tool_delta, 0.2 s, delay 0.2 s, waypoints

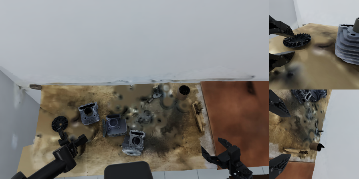R 404 1090 225, -34 57 75, 90 -1 43, 103. L -483 1293 338, -45 55 71, 28 84 -47, 45. Camera 1327, 0 89 45, 100 0 0

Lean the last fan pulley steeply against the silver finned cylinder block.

L500488527500500500501
